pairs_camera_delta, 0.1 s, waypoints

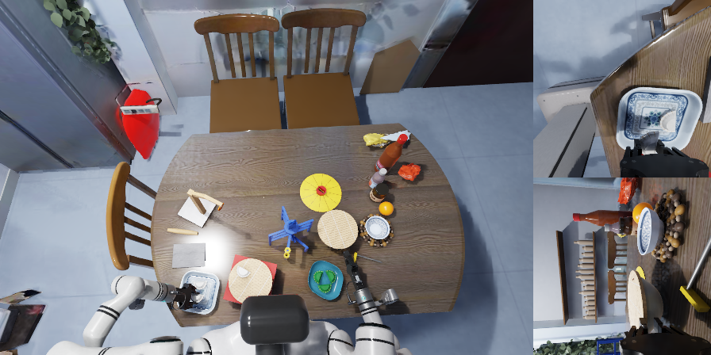R 310 302 1215, -25 -83 50, 5 51 86, 18. L -265 443 1152, 42 41 81, 10 -91 41, 30. Camera 1302, -2 -41 -91

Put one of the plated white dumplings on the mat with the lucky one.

R: position x=+0 y=+0 z=+0 rotation rx=+0.0 ry=-0.3 rz=+0.1 grip=-1 | L: position x=+29 y=-14 z=-22 rotation rx=+0.3 ry=+0.0 rz=-0.1 grip=-12
